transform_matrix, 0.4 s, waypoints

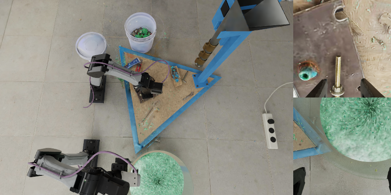R 274 -273 297, 45 2 -89, 2 -100 -1, 90. L 350 181 66, 8 2 -100, 17 -98 -1, 34. Camera 353 -134 1111, -1 27 -96, 100 3 0
right matrix: 0.891 0.018 0.454 0.274 0.011 -1.000 0.017 -0.273 0.454 -0.010 -0.891 0.297; gripper: 0.090
left matrix: 0.981 0.173 0.082 0.350 0.172 -0.985 0.022 0.181 0.084 -0.007 -0.996 0.066; gripper: 0.034

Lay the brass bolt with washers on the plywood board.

right matrix: 0.891 0.018 0.454 0.274 0.011 -1.000 0.018 -0.273 0.454 -0.011 -0.891 0.297
left matrix: 0.986 0.159 -0.048 0.338 0.161 -0.986 0.042 0.187 -0.040 -0.049 -0.998 0.024; gripper: 0.032
